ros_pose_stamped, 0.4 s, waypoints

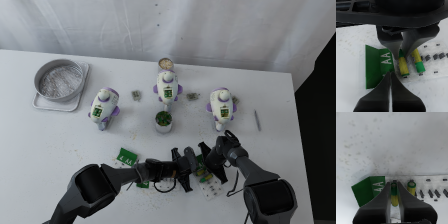R 297 -167 17, -9 14 -99, -84 -55 0, 13. L 292 -113 13, 27 -64 -72, -92 -39 0, 0. Camera 14 -20 1003, 46 2 -89, 9 -100 2
right_pose: {position: {x: 0.2973, y: -0.1666, z: 0.0166}, orientation: {x: -0.876, y: 0.475, z: 0.075, w: 0.041}}
right_gripper: {position: 0.0125}
left_pose: {position: {x: 0.2921, y: -0.1127, z: 0.0131}, orientation: {x: 0.774, y: -0.510, z: 0.312, w: 0.208}}
left_gripper: {position: 0.0000}

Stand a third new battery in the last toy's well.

right_pose: {position: {x: 0.3006, y: -0.1686, z: 0.0522}, orientation: {x: -0.889, y: 0.452, z: 0.039, w: 0.061}}
right_gripper: {position: 0.0000}
left_pose: {position: {x: 0.2918, y: -0.1108, z: 0.0084}, orientation: {x: 0.779, y: -0.513, z: 0.302, w: 0.197}}
